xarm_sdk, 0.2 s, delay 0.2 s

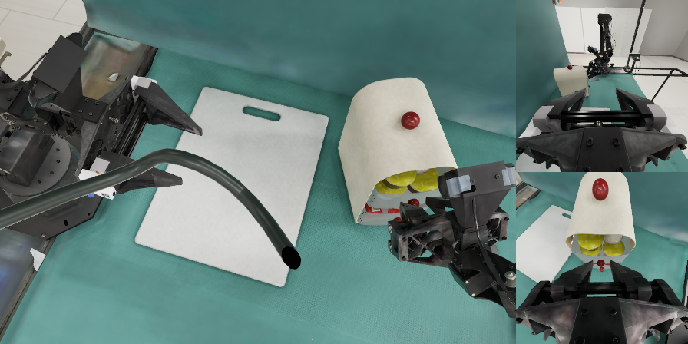R 92 -140 142, 67 36 -65, 47 -88 0, 37. L 6 179 286, 2 -99 -10, -100 -2 3, 66. Camera -212 18 737, 43 13 -89, 29 -96 0
right.set_servo_cartesian([92.2, -140.1, 142.2, -179.6, -49.7, 28.0])
right.set_gripper_position(470)
left.set_servo_cartesian([5.9, 178.5, 285.8, 163.7, -84.1, -72.5])
left.set_gripper_position(850)

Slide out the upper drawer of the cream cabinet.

right.set_servo_cartesian([92.3, -138.9, 140.2, -180.3, -49.4, 28.5])
right.set_gripper_position(124)
left.set_servo_cartesian([5.9, 178.5, 285.9, 163.8, -84.1, -72.5])
